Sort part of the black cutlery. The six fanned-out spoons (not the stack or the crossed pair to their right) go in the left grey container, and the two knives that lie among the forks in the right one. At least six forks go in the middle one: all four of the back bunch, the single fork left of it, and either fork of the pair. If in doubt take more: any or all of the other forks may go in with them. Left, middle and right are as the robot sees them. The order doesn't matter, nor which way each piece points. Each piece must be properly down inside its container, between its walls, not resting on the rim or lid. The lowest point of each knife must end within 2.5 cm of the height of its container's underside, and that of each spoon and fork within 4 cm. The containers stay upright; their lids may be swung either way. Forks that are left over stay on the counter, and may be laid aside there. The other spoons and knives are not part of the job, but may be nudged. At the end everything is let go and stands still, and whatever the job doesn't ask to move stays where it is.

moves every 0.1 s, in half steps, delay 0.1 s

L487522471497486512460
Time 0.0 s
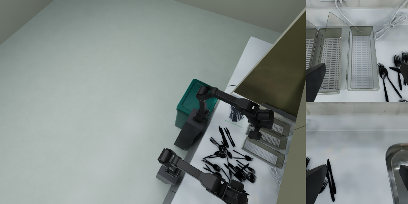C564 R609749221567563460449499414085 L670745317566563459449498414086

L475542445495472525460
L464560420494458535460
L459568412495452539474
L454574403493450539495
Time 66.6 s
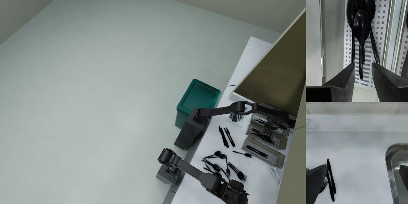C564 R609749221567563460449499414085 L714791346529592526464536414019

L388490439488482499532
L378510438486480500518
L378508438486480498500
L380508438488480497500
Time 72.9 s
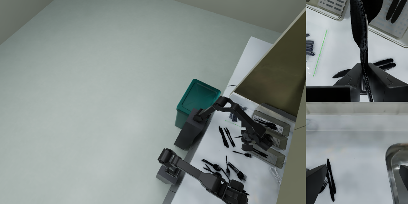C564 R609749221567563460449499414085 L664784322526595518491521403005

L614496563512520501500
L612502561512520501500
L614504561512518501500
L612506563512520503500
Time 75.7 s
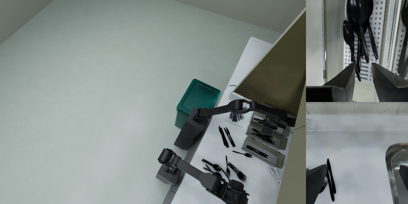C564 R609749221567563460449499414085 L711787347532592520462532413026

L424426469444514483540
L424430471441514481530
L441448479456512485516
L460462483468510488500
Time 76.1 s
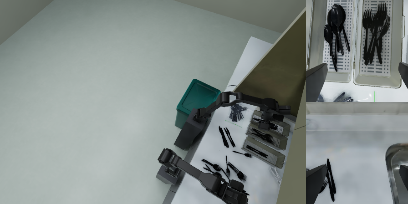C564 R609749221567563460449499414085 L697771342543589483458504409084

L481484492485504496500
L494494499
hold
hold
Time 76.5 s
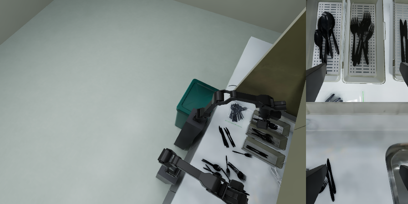C564 R609749221567563460449499414085 L693767341546585473455496411085

hold
hold
hold
hold
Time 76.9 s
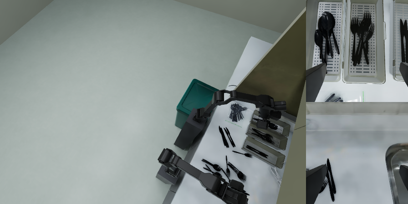C564 R609749221567563460449499414085 L693767341546585474455496411085

hold
hold
hold
hold
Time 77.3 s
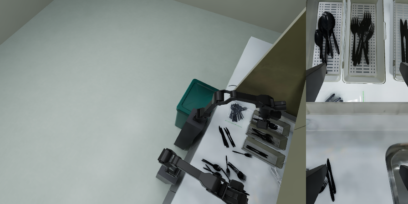C564 R609749221567563460449499414085 L693767341546585474455496411085

hold
hold
hold
hold
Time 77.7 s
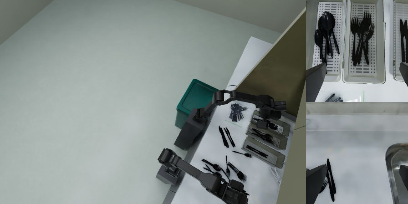C564 R609749221567563460449499414085 L693767341546585474455496411085

done
